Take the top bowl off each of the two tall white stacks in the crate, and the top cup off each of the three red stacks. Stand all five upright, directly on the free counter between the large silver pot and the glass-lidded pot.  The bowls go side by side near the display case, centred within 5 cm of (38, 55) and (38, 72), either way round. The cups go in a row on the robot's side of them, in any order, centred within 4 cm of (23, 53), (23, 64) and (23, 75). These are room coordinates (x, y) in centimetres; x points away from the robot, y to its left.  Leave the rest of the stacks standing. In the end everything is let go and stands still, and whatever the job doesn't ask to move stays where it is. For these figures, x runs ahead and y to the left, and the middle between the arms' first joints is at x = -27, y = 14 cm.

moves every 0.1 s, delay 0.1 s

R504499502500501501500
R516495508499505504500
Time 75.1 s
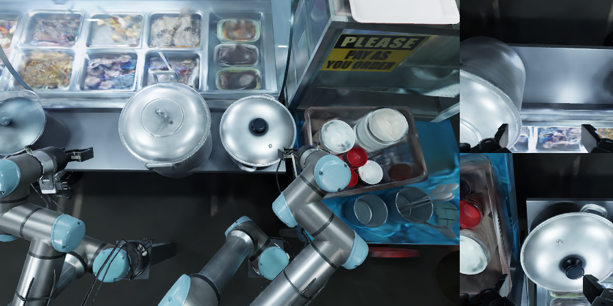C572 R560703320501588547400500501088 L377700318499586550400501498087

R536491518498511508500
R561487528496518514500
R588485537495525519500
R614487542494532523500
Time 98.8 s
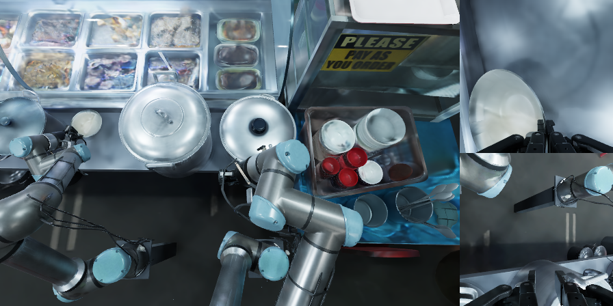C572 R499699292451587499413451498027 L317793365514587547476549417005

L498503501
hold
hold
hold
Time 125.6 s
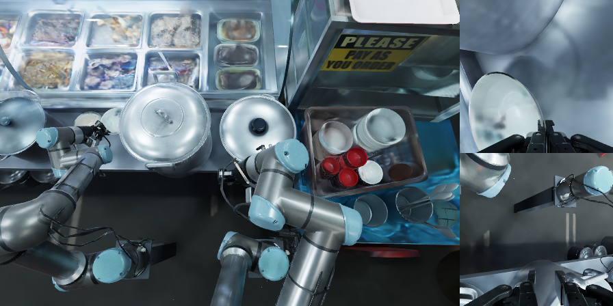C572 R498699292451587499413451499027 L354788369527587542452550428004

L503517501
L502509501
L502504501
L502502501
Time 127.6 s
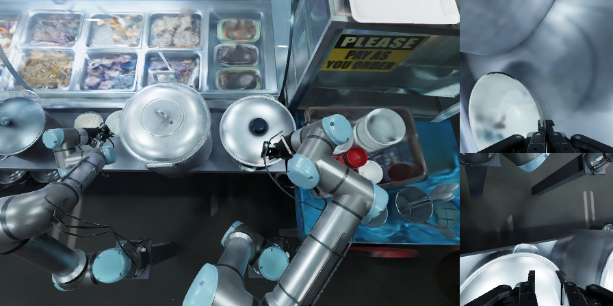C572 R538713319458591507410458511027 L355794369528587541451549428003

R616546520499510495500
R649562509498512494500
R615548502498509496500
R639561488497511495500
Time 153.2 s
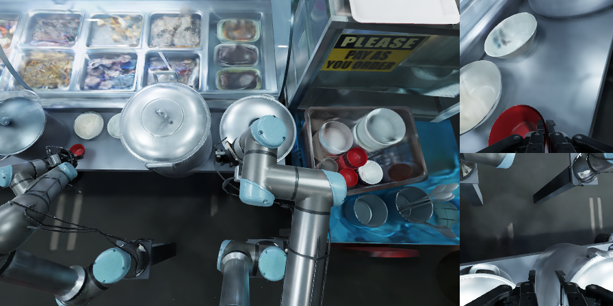C572 R505703314469595504406468512027 L321796340541578548541531414006

R580523559500514499500
R608531564500517499500
R638540565500521500500
R618534551500518500500
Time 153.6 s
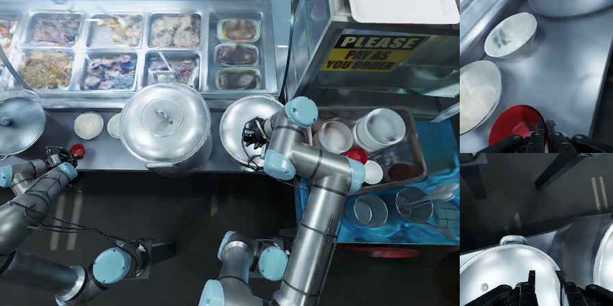C572 R528710330470595508408469525027 L321796340541578548541531414006

R590526535500513500500
R612533530500516500500
R643543524500520500500
R625537518500517500500
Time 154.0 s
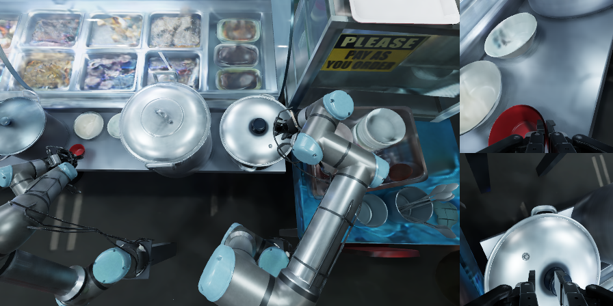C572 R552717339471595512412469536027 L321796340541578548541531414006

R596529510500513500500
R615536500500515500500
R639546488500518500500
R620540487500516500500
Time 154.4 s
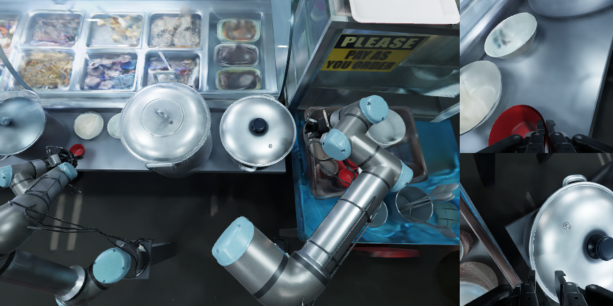C572 R580725343473595516418469548027 L321796340541578548541531414006

R639548473500518500500
R603536476500514501500
R614541464500515501500
R617544454500516501500
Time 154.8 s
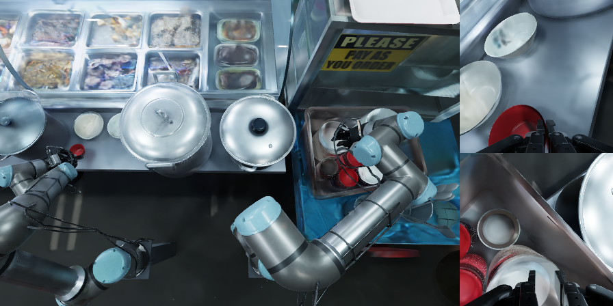C572 R614736338476595520426469560027 L321796340541578548541531414006

R593536460500513500500
R590537455500513500500
R577533456500511500500
R562527463500509500500
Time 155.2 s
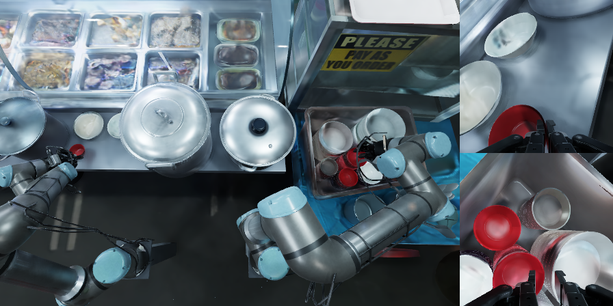C572 R637745328478595523433468568027 L321796340541578548541531414006

R543520473500506500500
R526512483500504500500
R514507491
R507504495
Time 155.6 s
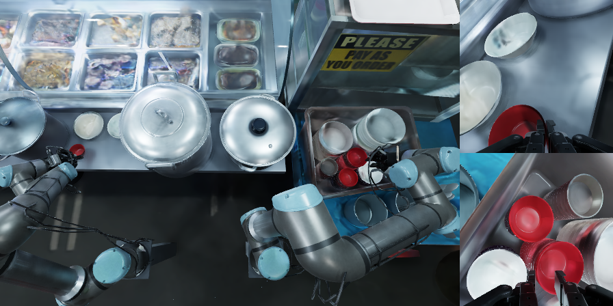C572 R647749322479595524437468571027 L321796340541578548541531414006

R503502497
R501502499
hold
hold
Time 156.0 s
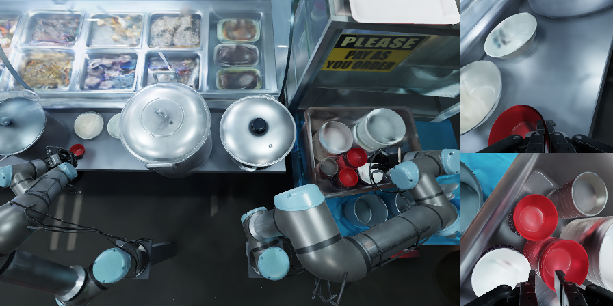C572 R648750321479595524437468571027 L321796340541578548541531414006

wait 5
R498505501 L500505500
R497511502 L500510500
R496516503 L500515500
R496517503 L500516500
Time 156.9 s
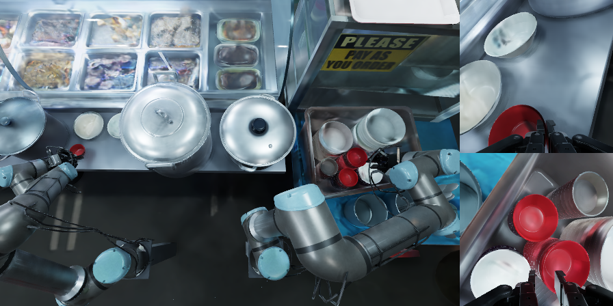C572 R648751321479595524437468571027 L321797340541578548541531414006

R496518504 L501516500
R496519504 L501515500
R496518504 L501513499
R497516504 L501512499
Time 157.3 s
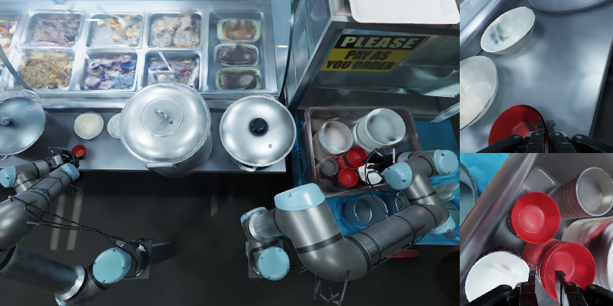C572 R647756322479595524437468571027 L321800340541578548541531414006

R497513504 L500510499
R498511503 L500509499
R499507502500500500474 L500506499500500500520
R499504501500500500474 L500503499500500500520
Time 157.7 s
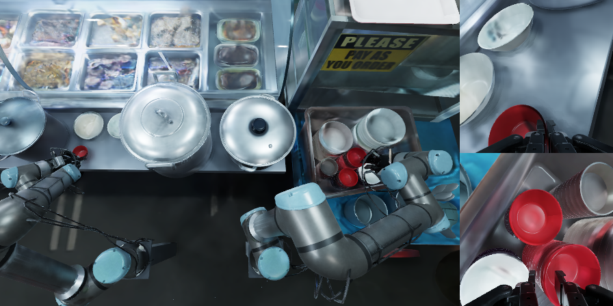C572 R646759323479595524437468571027 L321803340541578548541531414006

R500501501500500500474 L500502499500500500520
L500501500500500500520
R500499500500500500486 L500500499500500500515
R500498500 L500498499
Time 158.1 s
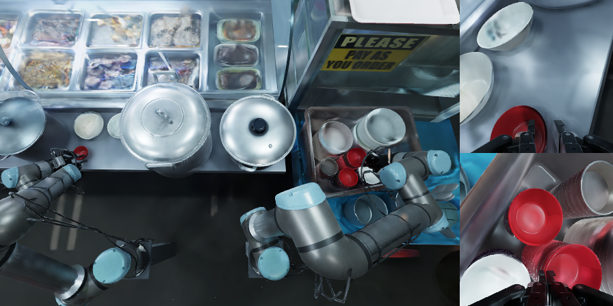C572 R646760323479595524437468571004 L321803340541578548541531414026

R500492500 L498493497
R500486500 L497488496
R501487500 L497488496
R500483499 L497488497
R500483498 L497490498
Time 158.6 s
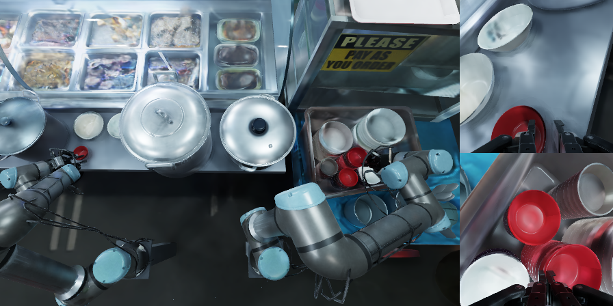C572 R646758323479595524437468571004 L321801339541578548541531414025

R500482498 L498491499
R500482497 L498492499
R500482497 L498492499
R500483497 L498493499
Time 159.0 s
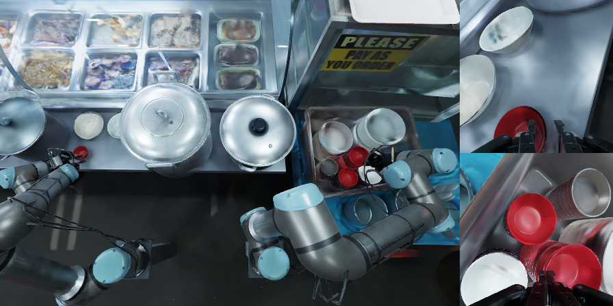C572 R646754323479595524438468571004 L320800338541578548541531414025

R500484497 L498493499
R500486497 L498494499
R500489498 L498495500
R500486497 L497491499
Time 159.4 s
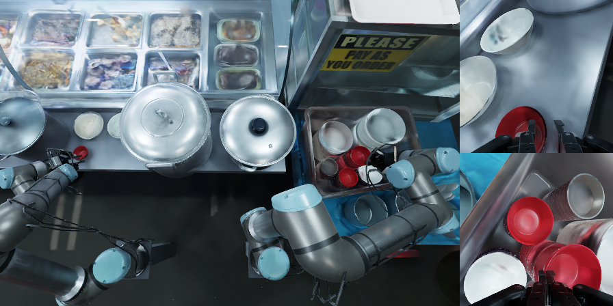C572 R645751322479595524438468571004 L320799338541578548541531414025

R499483497 L496486497
R499479496 L495482496
R499478496 L495480496
R500483497 L496484497
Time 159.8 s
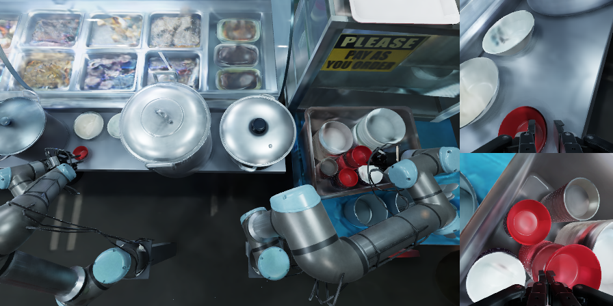C572 R645747322479595524438468571004 L319796337541578548541531414025

R500488498 L497488498
R500492499 L498492499
R500495499 L499495500
R500497499 L499497500
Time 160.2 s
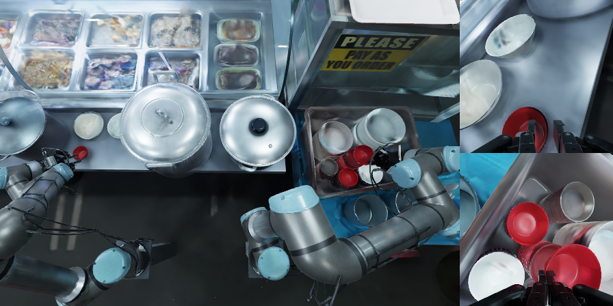C572 R645744321479595524438468571004 L319794337541578548541531414025

R500498499 L499498500
L499498500
hold
hold
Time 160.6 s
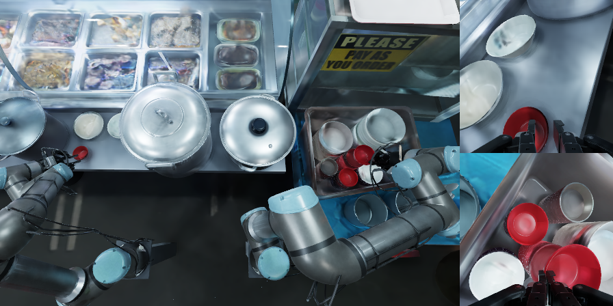C572 R645744321479595524437468571004 L319793337541578548541531414025

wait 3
L505494503
L520477510501504500500
L543451518501509500500
L571422524502515501500
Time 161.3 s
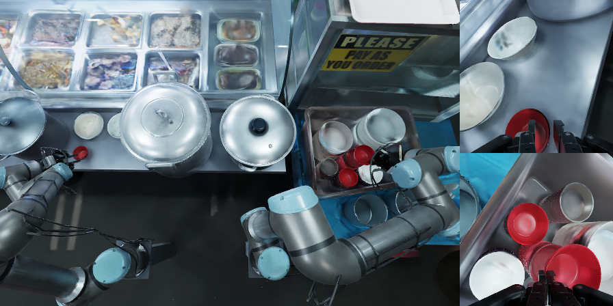C572 R645744321479595524437468571004 L320791338541578548540532414025

L599395524502521501500
L585411518502518501500
L603398508502521501500
L577425502502515501500
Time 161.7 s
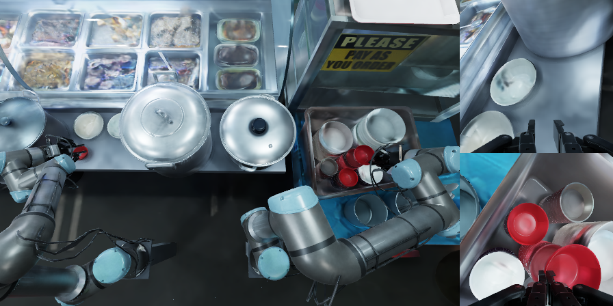C572 R645744321479595524437468571004 L341768344547577542526533409025

L595411490502518501500
L608401476502521500500
L589419477502517500500
L595415463502519500500
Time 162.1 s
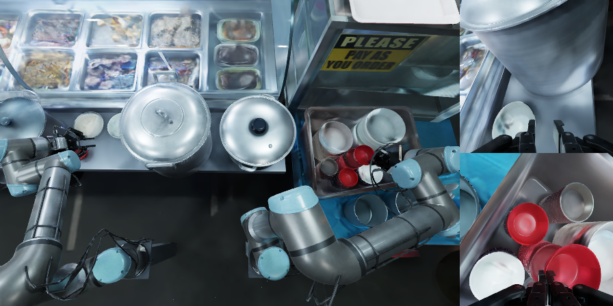C572 R645744321479595524437468571004 L361749342552577537514535407025

L591419454502519500500
L570438461501515500500
L563445459501514500500
L547459466501511500500
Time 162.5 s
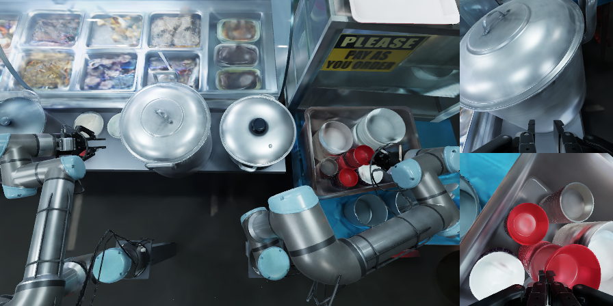C572 R645744321479595524437468571004 L383728333558576529499537407025

L532472475501508500500
L520483484501505500500
L511491491
L506496496
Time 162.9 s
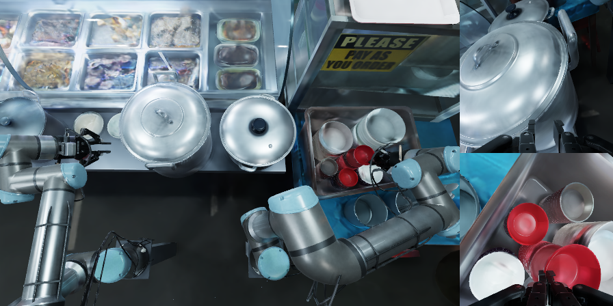C572 R645744321479595524437468571004 L390722327559576527493537407025

L503498498
L502500499
hold
hold
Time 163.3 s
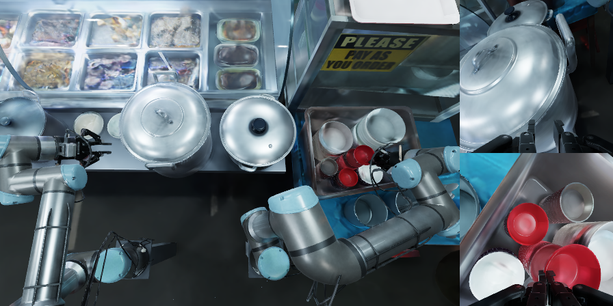C572 R645744321479595524437468571004 L391721326559576526493538408025

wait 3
L505499500499501500500
L522494500499506500500
L547487497499513500500
L576478492499521500500
L604470482498529500500
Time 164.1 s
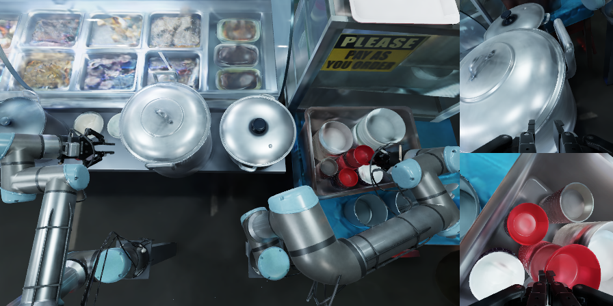C572 R645744321479595524437468571004 L396720326561576523488537408025

L625463468498536501500
L602469471498530501500
L608466457498533501500
L609464444498535501500
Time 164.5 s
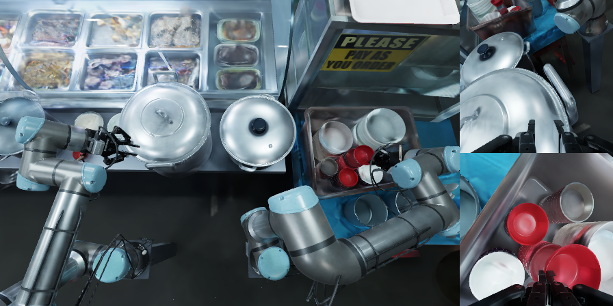C572 R645744321479595524437468571004 L422713321564577505465535413025

L586471452499528501500
L589468439499531501500
L585468431499532501500
L581467425499532501500
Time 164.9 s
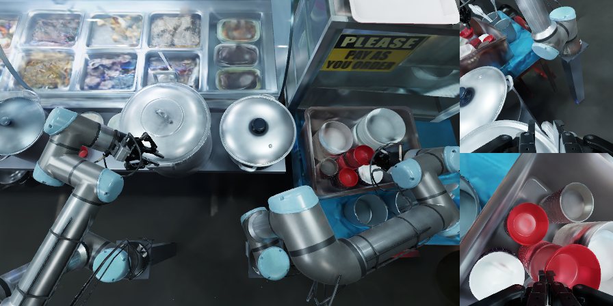C572 R645744321479595524437468571004 L448705307562577486441533426025

L570470427499530501500
L553476440499523501500
L534483458500516500500
L519490475500509500500
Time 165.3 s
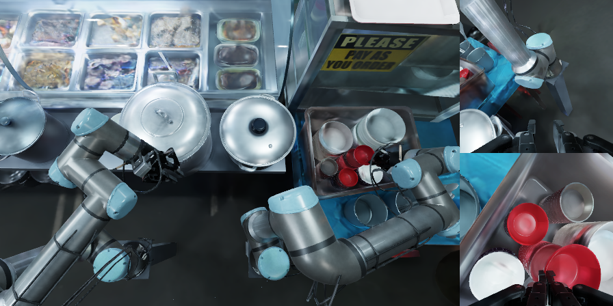C572 R645744321479595524437468571004 L464699291556577471426532441025

L509494487500505500500
L504496494
L502497497
L501498499
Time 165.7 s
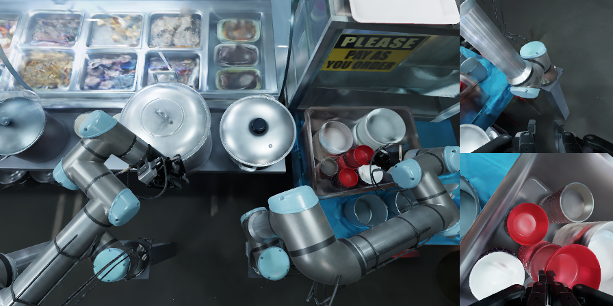C572 R645744321479595524437468571004 L467697288555577469423532444025

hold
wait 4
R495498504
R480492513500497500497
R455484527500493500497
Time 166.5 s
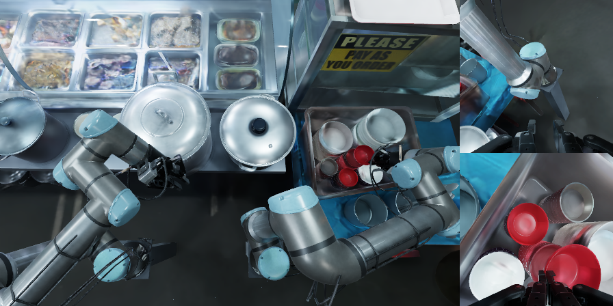C572 R644744321479595524437468571004 L467697288555577468423532445025

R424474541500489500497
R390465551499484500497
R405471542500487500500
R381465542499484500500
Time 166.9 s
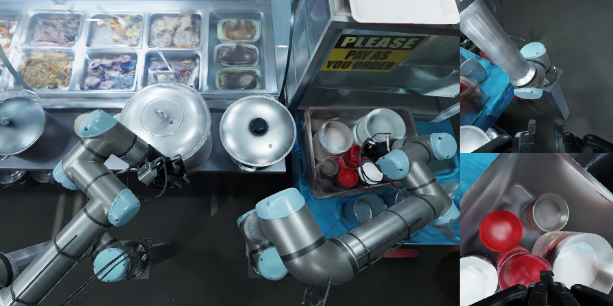C572 R630738330478595522432469566001 L467697288555577468423532445025

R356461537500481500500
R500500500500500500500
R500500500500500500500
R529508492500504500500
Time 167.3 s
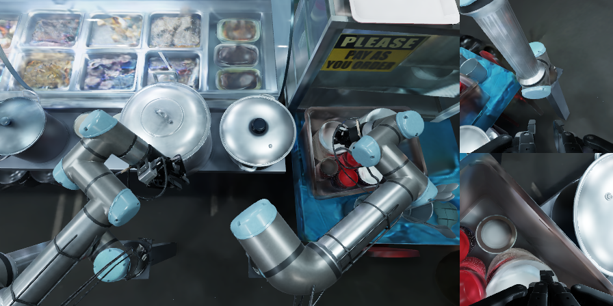C572 R606731338476595519425469558001 L467697288555577468423532445025

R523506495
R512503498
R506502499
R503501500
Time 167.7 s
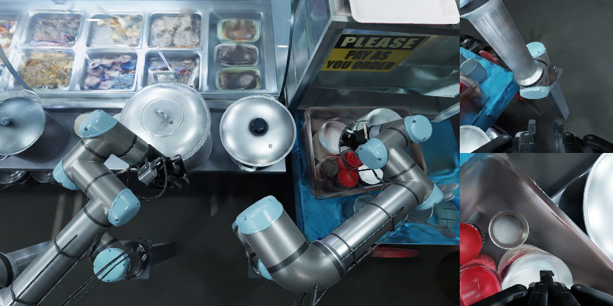C572 R612733336476595520427469560001 L467697288555577468423532445025

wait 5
R500500499
R501501499500503501500
R502502497499508502500
R504503496499514503500
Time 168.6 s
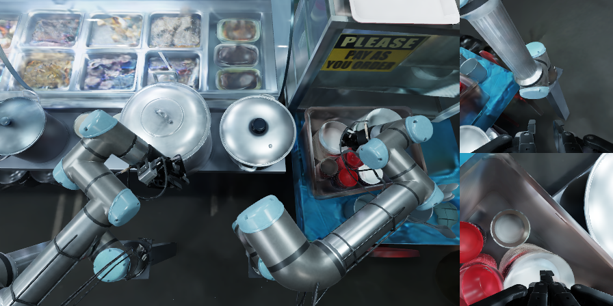C572 R613733336476595520427469561001 L467697288555577468423532445025

R505504495499519505500
R507505493499525506500
R508506492498530507500
R510507490498535509500
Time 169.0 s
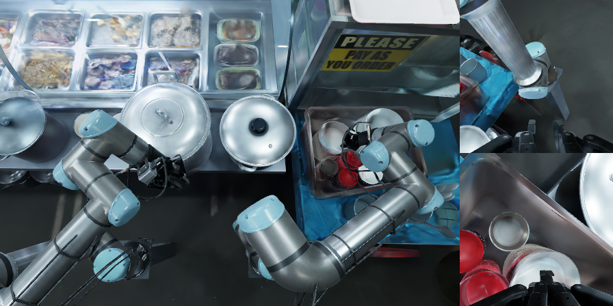C572 R614734335476594522438467571001 L467697288555577468423532445025

R511508489497539510500
R512508488497542512500
R513509487497545513500
R514509487498547515500
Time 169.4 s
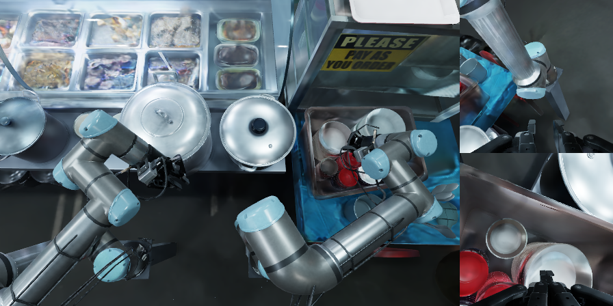C572 R618736332477593528470465589001 L467697288555577468423532445025

R514509486498549516500
R514509485498550517500
R514509485498551518500
R514509485498551518500
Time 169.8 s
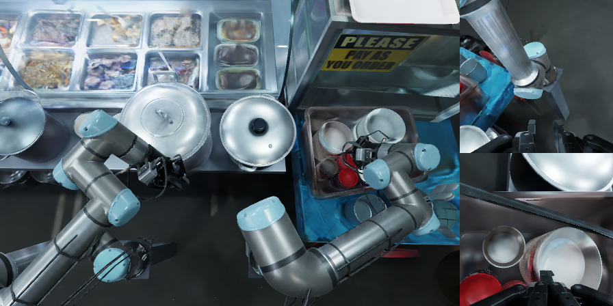C572 R621738329477591535506465594001 L467697288555577468423532445025

R514509485498550519500
R513509485498549519500
R513509485499547519500
R512508486499544519500
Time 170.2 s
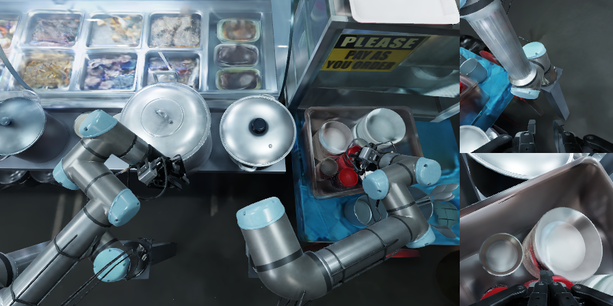C572 R625741325480588543554473580001 L467697288555577468423532445025

R511507486500541518500
R510506487500538518500
R508506489500534516500
R507505490500530515500
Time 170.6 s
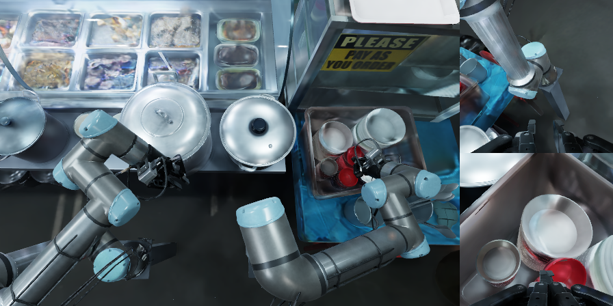C572 R628742322483585549580483557001 L467697288555577468423532445025

R506504492500526512500
R504503493500521510500
R503502495501515507500
R502501497501509505500
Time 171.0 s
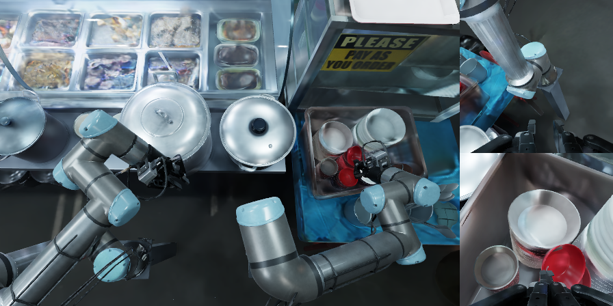C572 R629743320485584552592492539001 L467697288555577468423532445025

R501501498501505503500
R500501499500503502500
hold
hold
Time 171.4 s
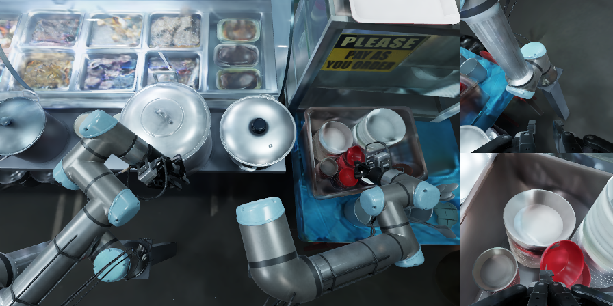C572 R630744320486583553593494535001 L467697288555577468423532445025

hold
hold
hold
hold
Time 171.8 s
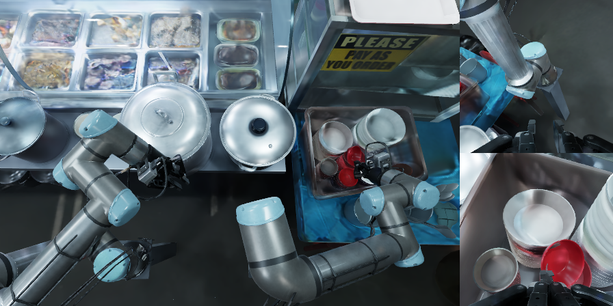C572 R630744319485583553594494534001 L467697288555577468423532445025

R499504504500499500526
R498509507500499500526
R498514510500499500526
R497518512500499501526
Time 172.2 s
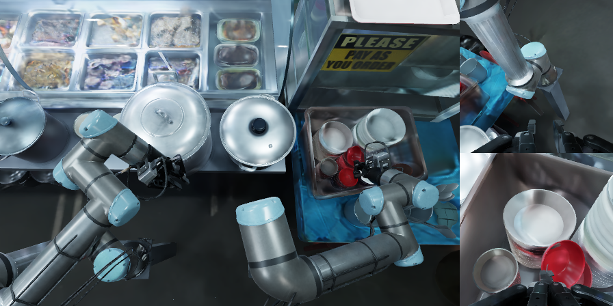C572 R629744320485584553594494535007 L467697288555577468423532445025

R497520513500499501514
R497521513
R497519513
R497520513
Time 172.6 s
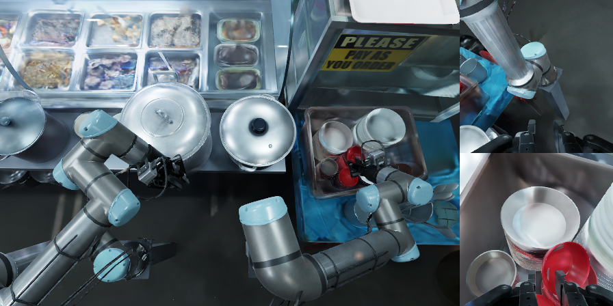C572 R629749323485584553593495536027 L467697288555577468423532445025

R497520513
R497516510
R497514509
R498512508
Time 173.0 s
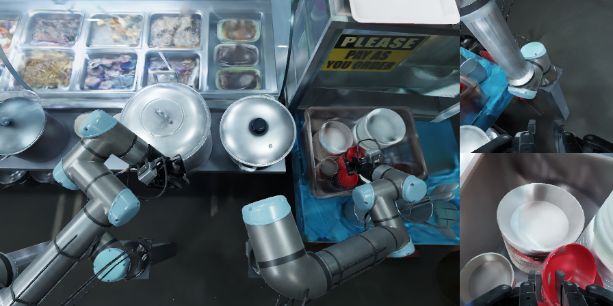C572 R628753326484583553593495536027 L467697288555577468423532445025

R498510507
R499509506
R499506504500500501474
R500504502500500501474
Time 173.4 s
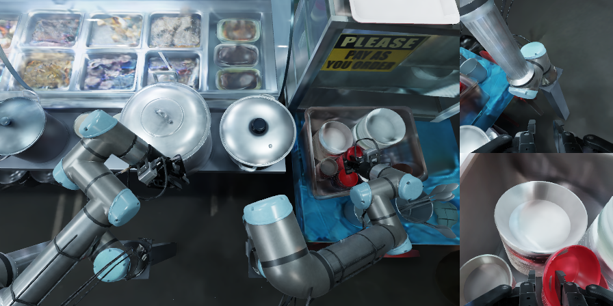C572 R627756327484583553593495536027 L467697288555577468423532445025

R500502501500500501474
hold
R500500500501500500486
R501499500
